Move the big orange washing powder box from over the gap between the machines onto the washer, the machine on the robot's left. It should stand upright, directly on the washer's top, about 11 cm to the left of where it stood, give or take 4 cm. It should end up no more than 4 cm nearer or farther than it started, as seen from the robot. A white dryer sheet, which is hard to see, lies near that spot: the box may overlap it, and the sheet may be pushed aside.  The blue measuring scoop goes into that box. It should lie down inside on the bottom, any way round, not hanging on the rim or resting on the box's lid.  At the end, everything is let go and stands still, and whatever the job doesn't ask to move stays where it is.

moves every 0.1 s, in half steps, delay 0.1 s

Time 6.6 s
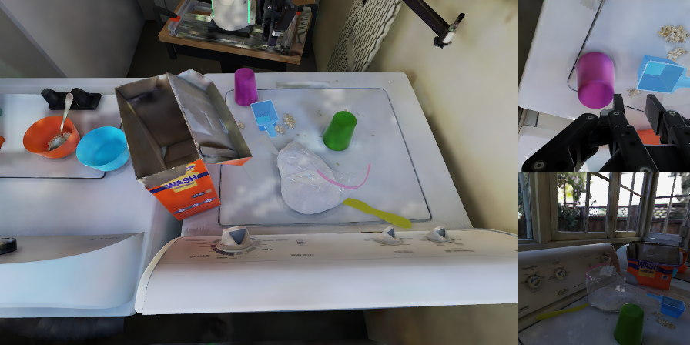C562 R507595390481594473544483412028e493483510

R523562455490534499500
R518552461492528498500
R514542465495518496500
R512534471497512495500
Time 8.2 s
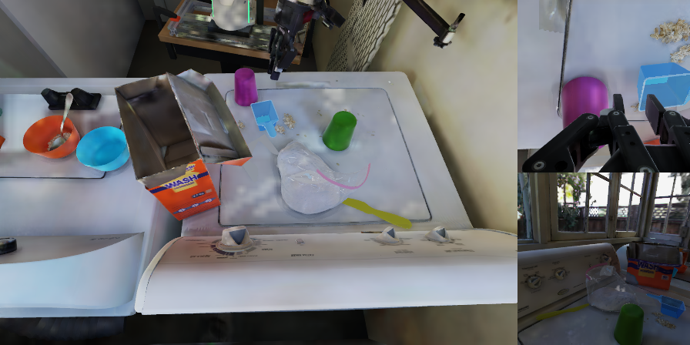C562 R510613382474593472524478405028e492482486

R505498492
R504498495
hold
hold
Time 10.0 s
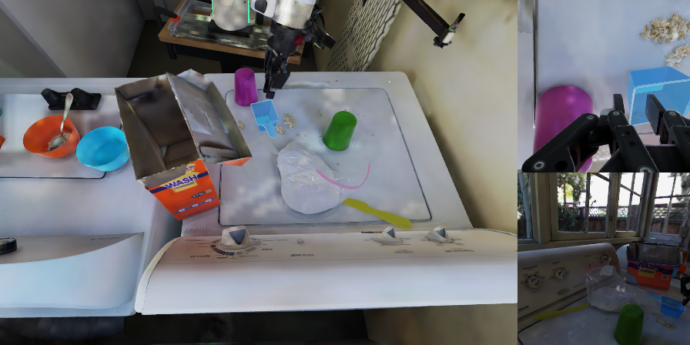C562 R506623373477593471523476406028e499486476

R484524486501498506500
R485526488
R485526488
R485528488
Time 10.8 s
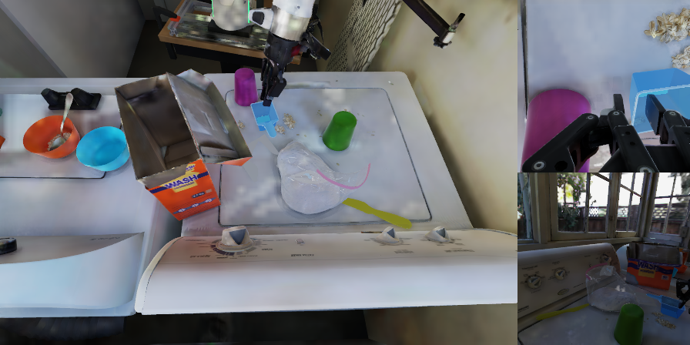C562 R505627371476593471523477406028e503489473

R492510495
R492510495
R493508497
R495506496
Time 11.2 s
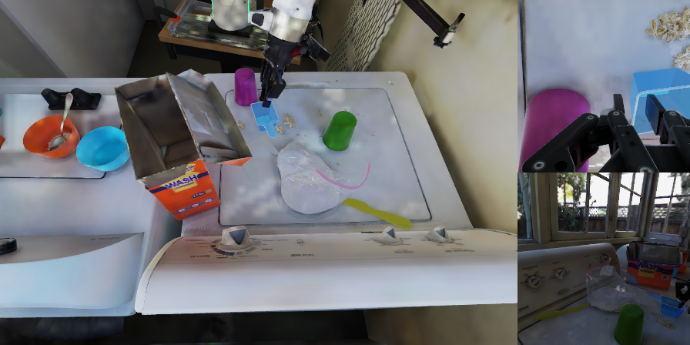C562 R504628371476593471524477406028e505490472

R499504498
hold
hold
hold
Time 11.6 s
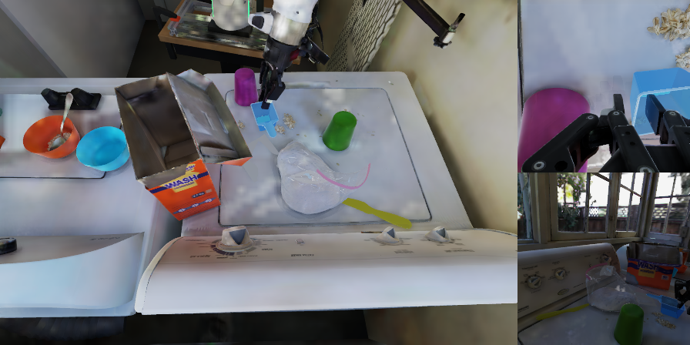C562 R504629371474592471525477406028e506491472

hold
hold
hold
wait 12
R498502504
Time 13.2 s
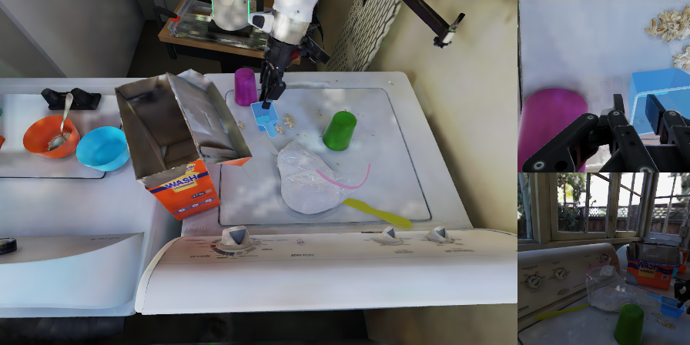C562 R504628370475592471524477406028e506491472

R498502504
R498502504
R498502504500500500472
R498502504500500500472
R499500503500500500475
R500500500500500500486
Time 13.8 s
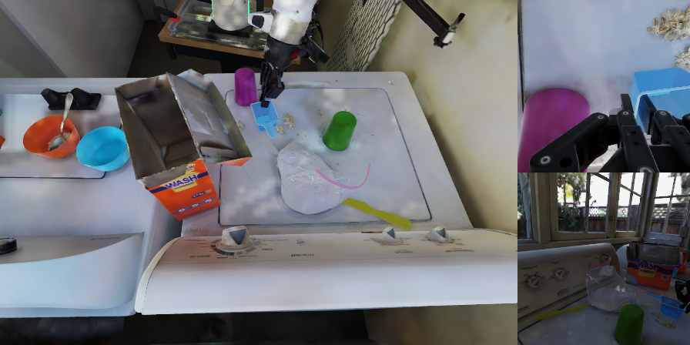C562 R504628371475592471524477406010e506490472

hold
hold
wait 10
R504474500
R508448502
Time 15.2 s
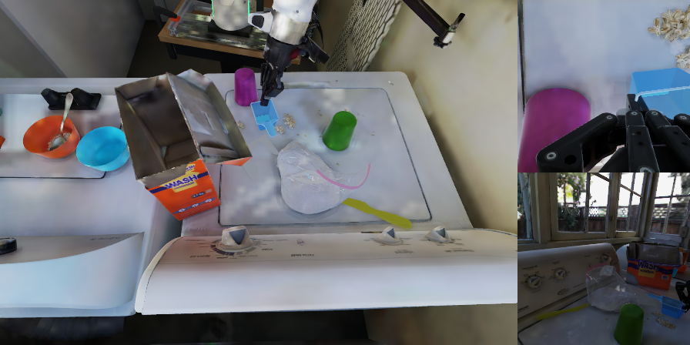C562 R504628371475592471524477406002e505490473

R514406508
R520384513
R520402516
R513424518510500494498e418468535
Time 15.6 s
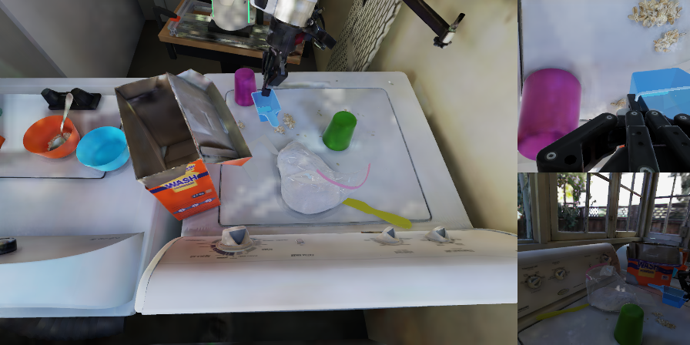C562 R506614370473591468526475407002e497485478

R507438515511498491498e457482537
R503450508508498495498
R507418503508494495498
R496386493508492497498
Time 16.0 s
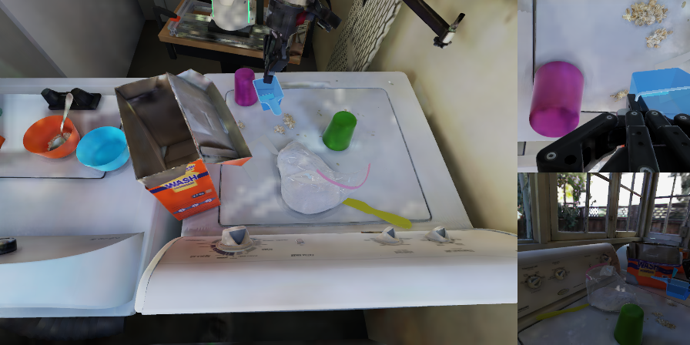C562 R506608372479594473524479405002e488482482

R483352480506490499498
R471328469504490500498
R466322469505490497498
R460330466508488495498
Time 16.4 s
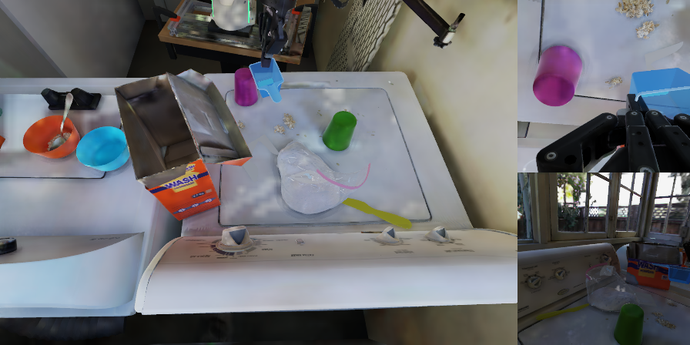C562 R503593370484596478526483405002e490481489

R453340463509488492498
R440360450512486490498
R428380439513486487498
R429412431513488487498
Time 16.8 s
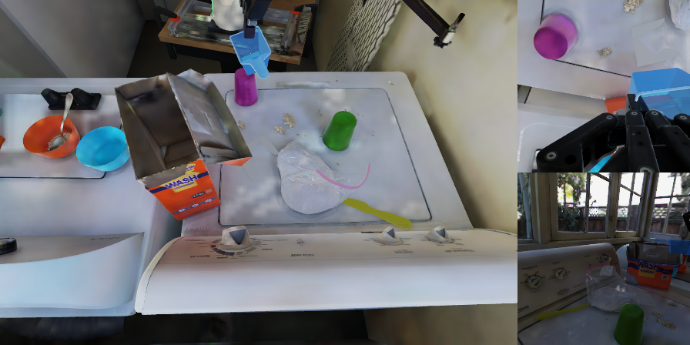C562 R492570363488598483530487406002e488481490

R431440428512488485498
R434460428511488488498
R434472428511490491498
R435478427511490491498
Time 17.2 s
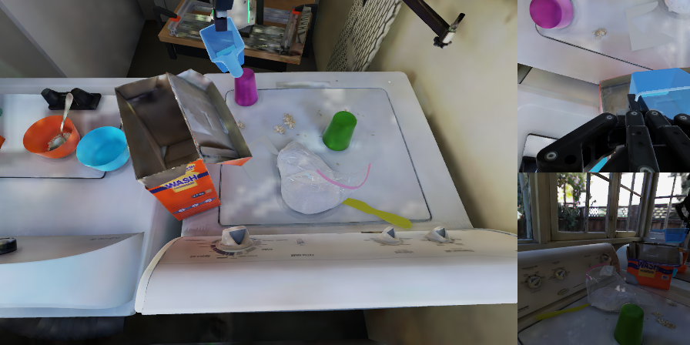C562 R482565355494599487533490406002e480481482

R434478426509490492498
R432480425509490492498
R429480424509490492498
R427480425507490493498
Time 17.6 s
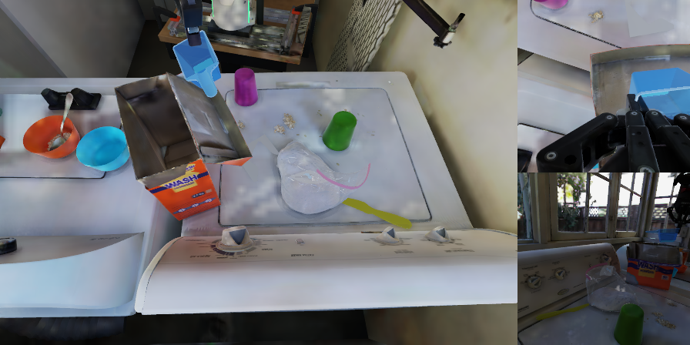C562 R471566346498600492536494407002e468484470

R430480426506492491498e437550414
R435478430506492491498
R445476438506492494498
R459474446505492497498
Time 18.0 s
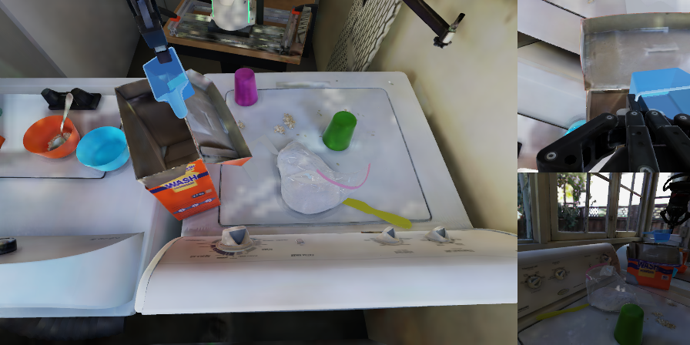C562 R459567338503600496538496407002e458490459

R473472458502494499498
R478470464502494499498
R479468471
R480466475
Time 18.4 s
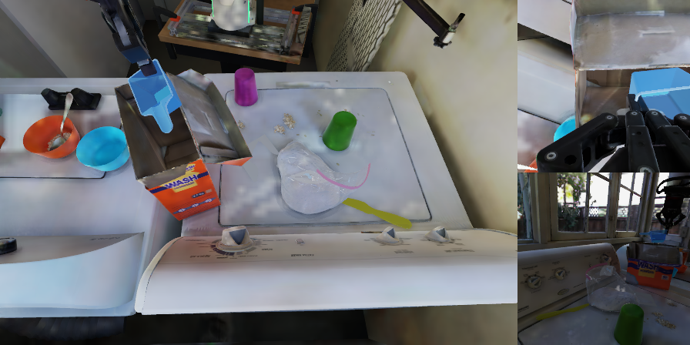C562 R454569332506600499539497408002e453496452

R481468477501496502498
R482468478
R483470480
R483470480499494503498
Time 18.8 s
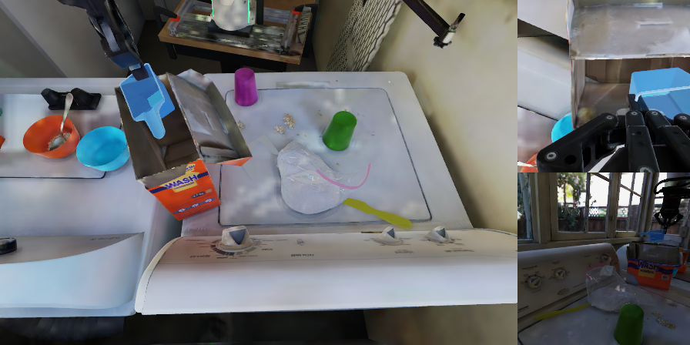C562 R452569330507600500539497408002e452499449

R485470483499494503498
R487468487
R492466491
R494466494
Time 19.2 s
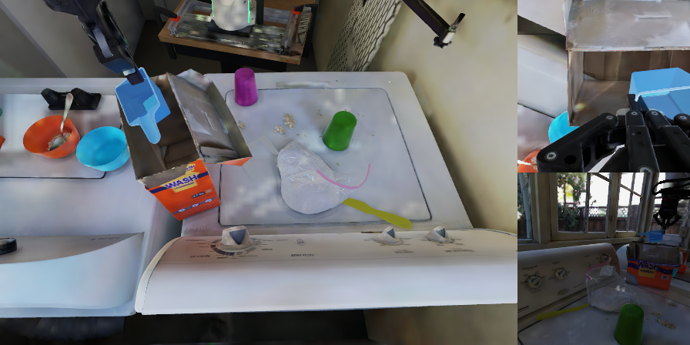C562 R450569328507600500540497409002e451501447

R495466496
R496466498
R496466498
R496470498
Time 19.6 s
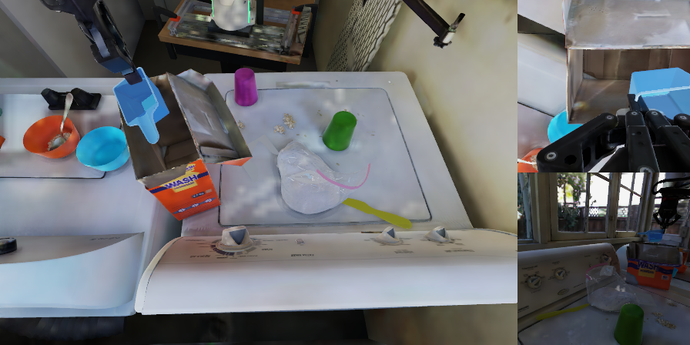C562 R450568328507600500541497409002e451502446

R497480499
R498490501
R498498504
R498502504
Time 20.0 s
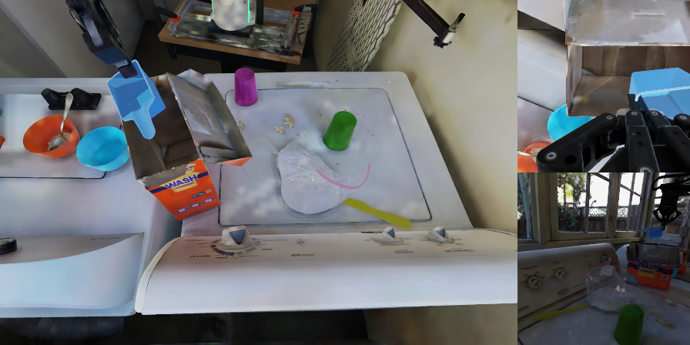C562 R450565327506600500542497409002e452502446

R498502504
hold
hold
hold
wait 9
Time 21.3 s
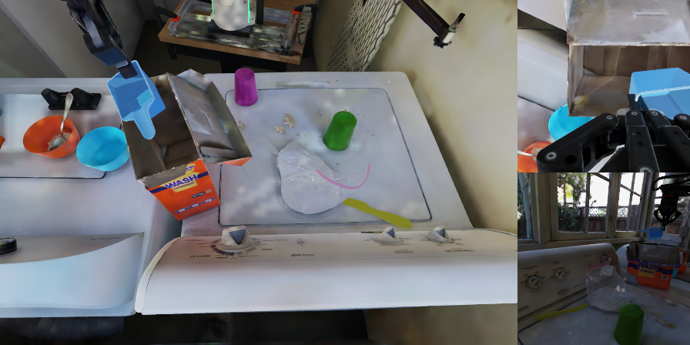C562 R450565327506600500542498409002e452502446

hold
hold
hold
hold
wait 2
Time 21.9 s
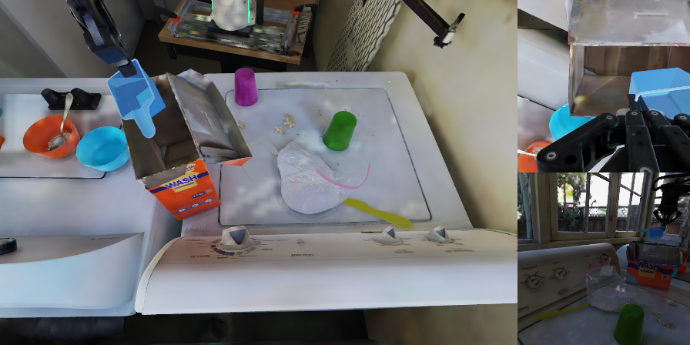C562 R450565328505600500542498409002e452501446

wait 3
R504520495
R505538492499498498498
R505566492
R504588491
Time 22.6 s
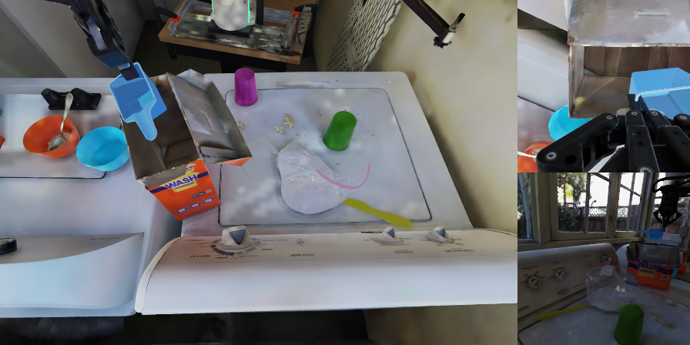C562 R450568327505600500542498409002e451501446

R502576492
R502582492
R501586490
R500572488
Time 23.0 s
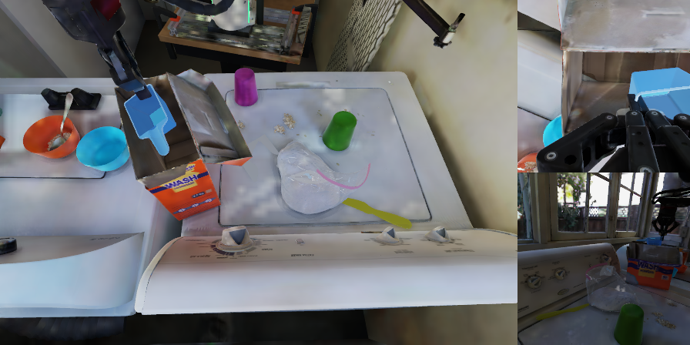C562 R450578328506600501543498410002e450502446

R501582487
R501588487
R503576486
R503582486
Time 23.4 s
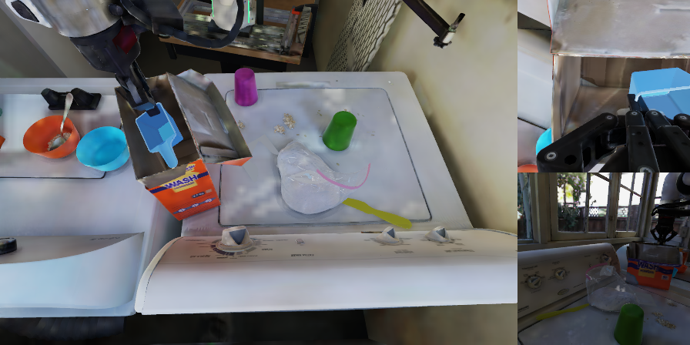C562 R450590328506600501544498410002e449503445

R505588485
R504574483
R505580485e500526474
R505578482e502528473
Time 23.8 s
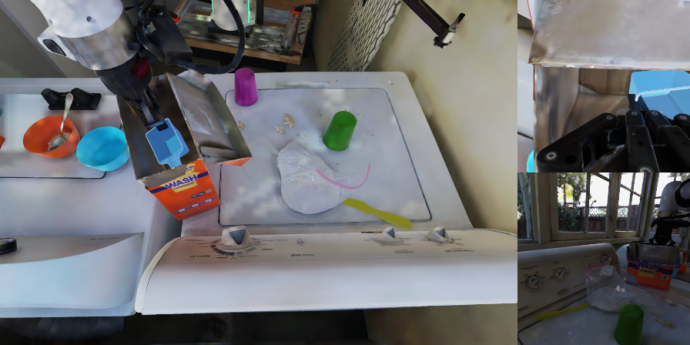C562 R450602328506600501544498410002e448506443

R508574483
R513568483
R513558483
R510550482
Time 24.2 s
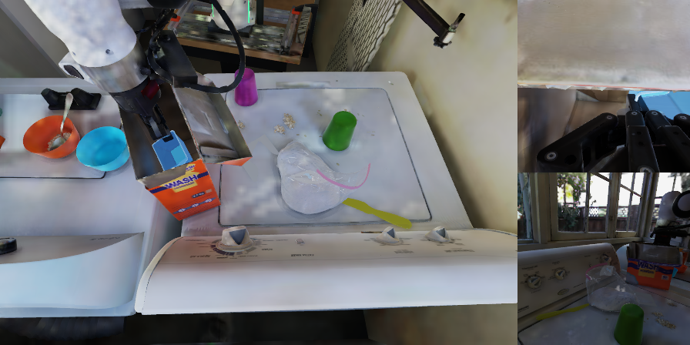C562 R450611328506600501544498410002e447508442

R510536482
R507532481
R507528481
R507530481
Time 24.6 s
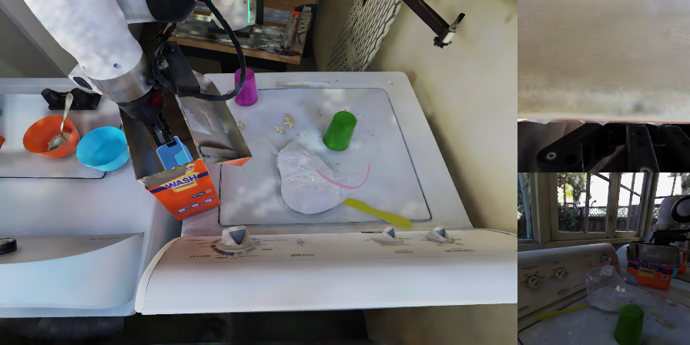C562 R450615328506600501543498410002e447509440

R508532483
R510532482
R510532482
R508526483
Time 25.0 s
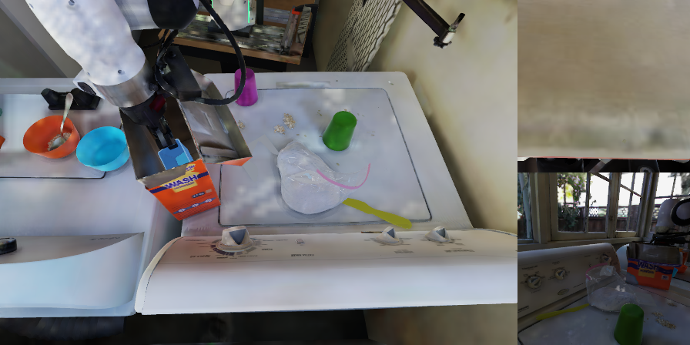C562 R450618328506600500544498410002e446510440

R507520481
R507514481
R507512481
R507512481
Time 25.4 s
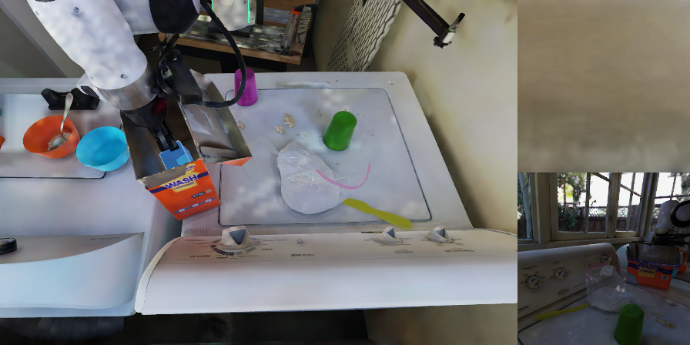C562 R450619328507600500544498410002e446511439

R507512481
R507510484
R505508485
R501502487
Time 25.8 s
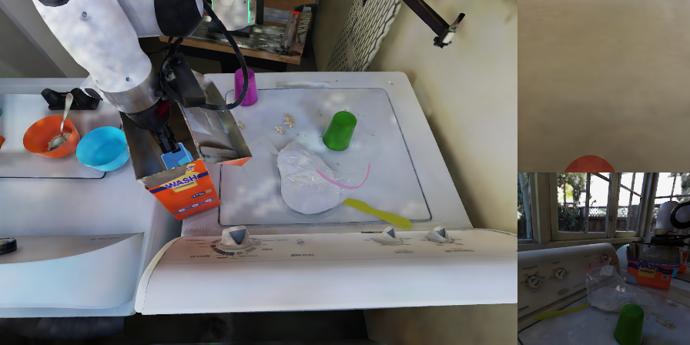C562 R451621327506600500543498410002e447512438

R496500490
R497498495
hold
hold
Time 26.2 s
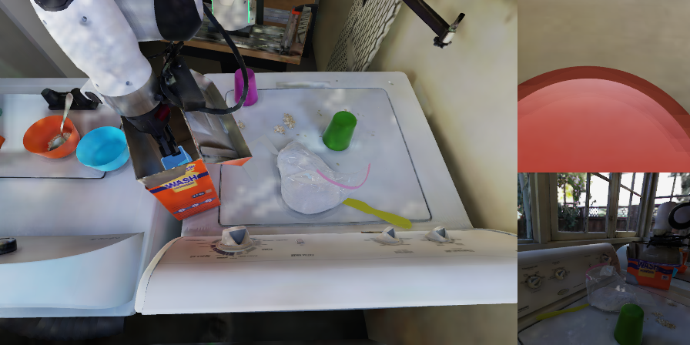C562 R451621326506600499542497409002e447513438

R500498504
R501498506
R501498506
R501498506
R501498506
R501498506
R501498506
R500498504
R502498503
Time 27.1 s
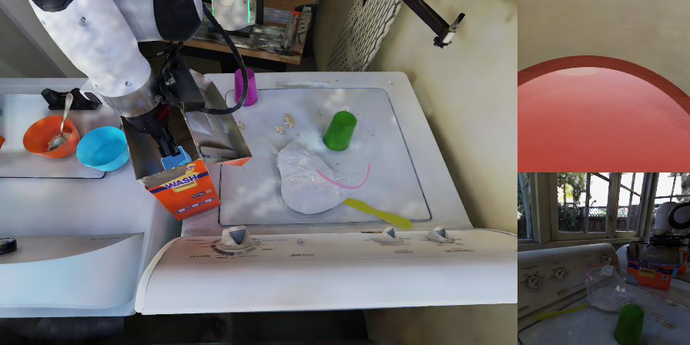C562 R451621326506600499542497409002e447513438

hold
hold
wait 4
R498498501500500500528
R498498501500500500528
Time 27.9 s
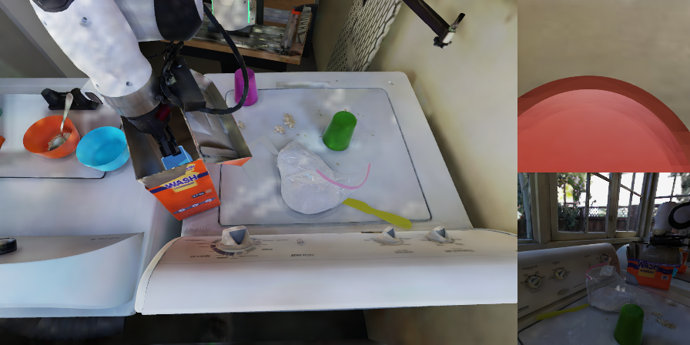C562 R451621326506600500543497410005e447513438

R498498501500500500525
R498498501500500500515
R498498501500500500505
hold
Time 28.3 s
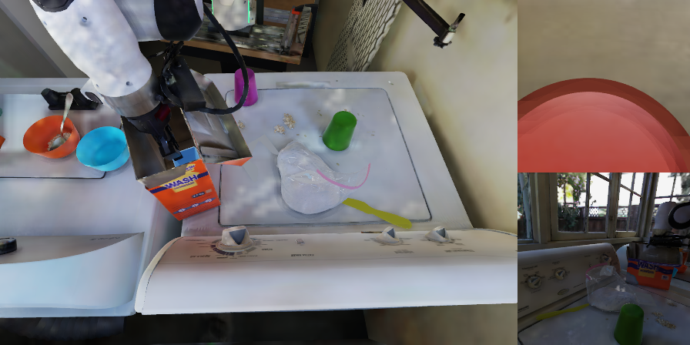C562 R451621326506600500543497410030e447512438

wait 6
R499472503
R499442503
R499400503
R500370500
R503354501
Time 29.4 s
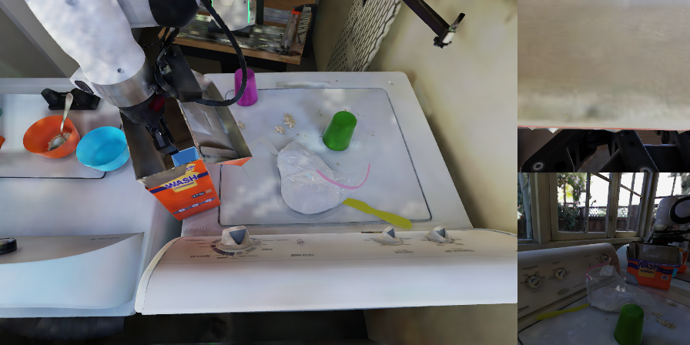C562 R450613326505600500543498410030e448510440

R504350500
R504374500498490497500
R506398499497480495500
R505432497495466496500
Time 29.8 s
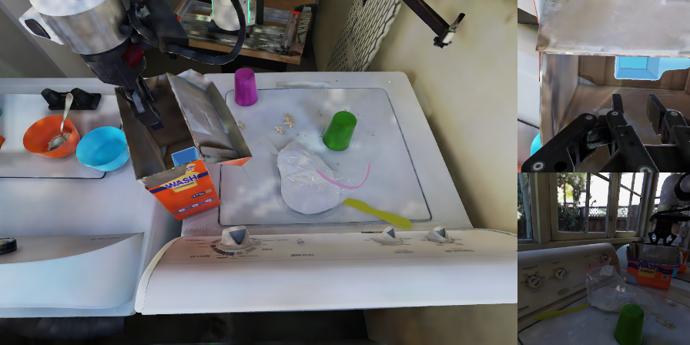C562 R450591327503600500545498411030e450504444

R504456495492458495500e509486514
R502468496491452496500e506486513
R502472496489450497500
R500470496488448500500
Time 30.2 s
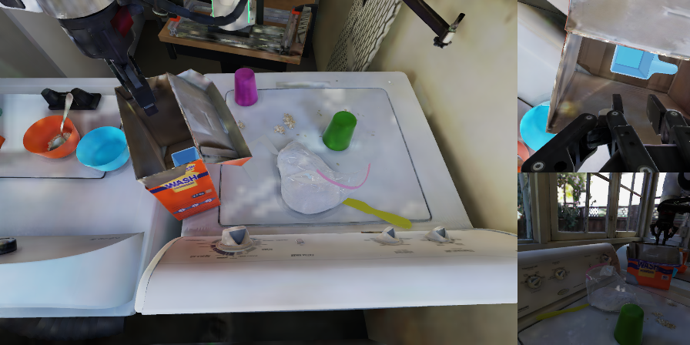C562 R449583327503600497563496423030e451501447

R501470497487448499500
R501472497487448499500
R501476497487448499500
R498480497486446500500
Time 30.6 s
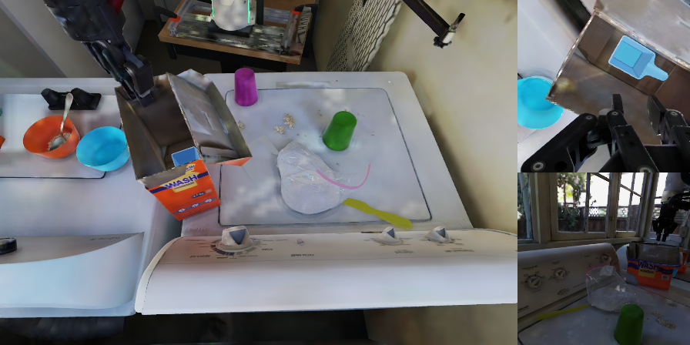C562 R448578327503600495582494443030e451499449

R497482495486446500500
R493486493484446501500
R492488491483448499500
R489492490483448499500
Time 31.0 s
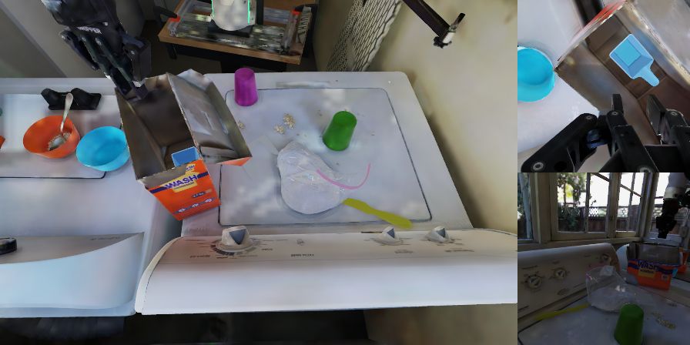C562 R446574326504599491596493471030e450498452

R487494491485448498500
R484498489483448499500
R483498487483448499500
R479502485483448499500
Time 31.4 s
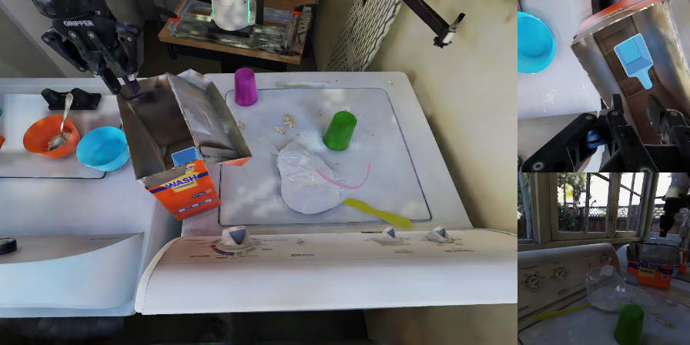C562 R444573326507599488600493495030e448497453

R479504485483448499500
R486506485487462499500e493500504
R488508481486468497500e494502501
R492508479488472496500
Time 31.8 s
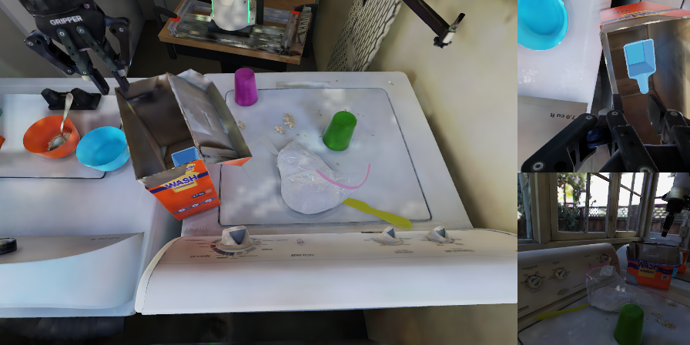C562 R440573326509599486598494520030e446497455

R489508479487472499500
R489508479489478497500
R486510478488476496500
R485512476488474496500
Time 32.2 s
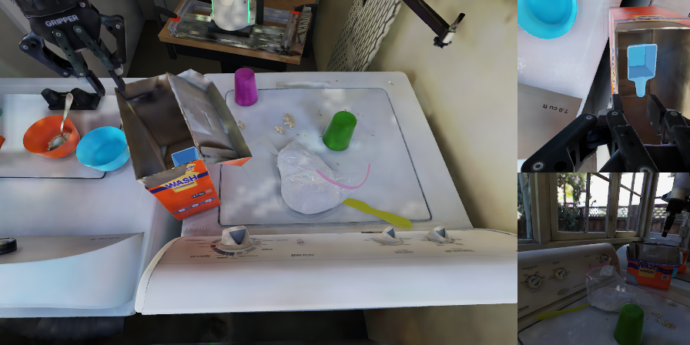C562 R438573326510598485594496534030e446497455

R488512474487480494500
R496510474489490493500
R503506475489496493500
R506504475491498494500
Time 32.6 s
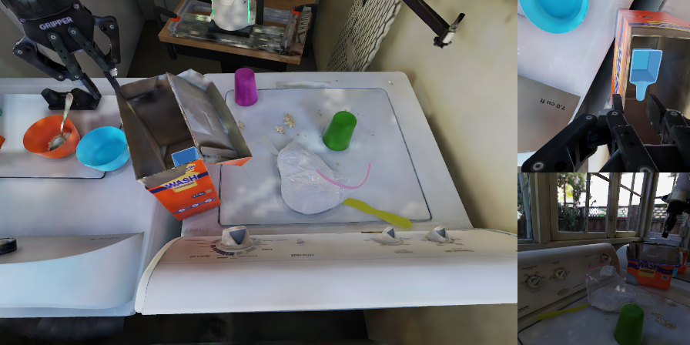C562 R435574326511598485591497542030e445498455

R508504476491500494500
R507504477491500494500
R504504481492500495500
R500504488
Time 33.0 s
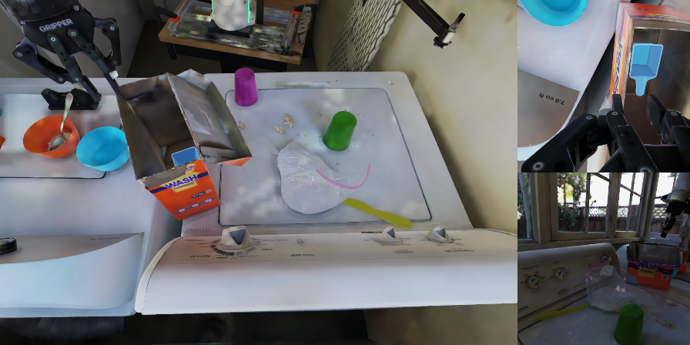C562 R436574324512598482590497543030e444498455

R500504496
hold
hold
hold
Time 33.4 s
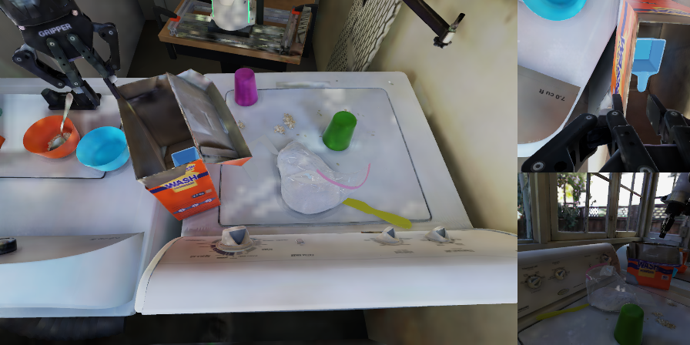C562 R436575323513597480590496543030e443499454

hold
hold
hold
hold
R506512487501502502510
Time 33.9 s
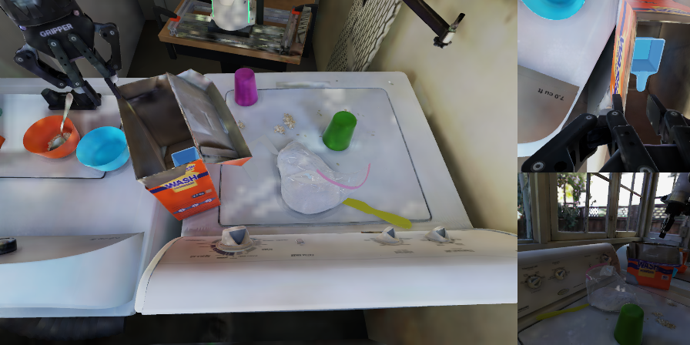C562 R437575323514597480590496543030e443499454

R514528473501502502510
R521546458502502503508
R521560451
R513552454502504503500
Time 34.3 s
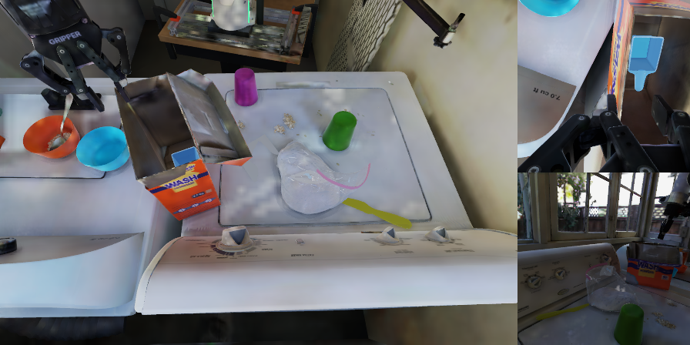C562 R439578321514597481590496544040e443500453

R506548456502506503500
R499540461500506504500
R494536464500506504500
R494526468500504504500
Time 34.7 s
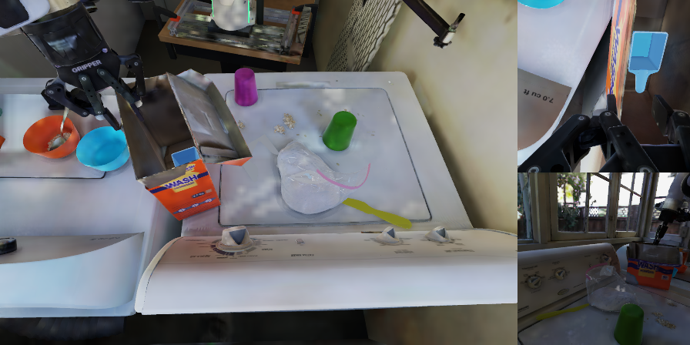C562 R442585318514597482590495544041e443503449

R492524472
R493520474
R492522476500504504500
R492524476500504504500
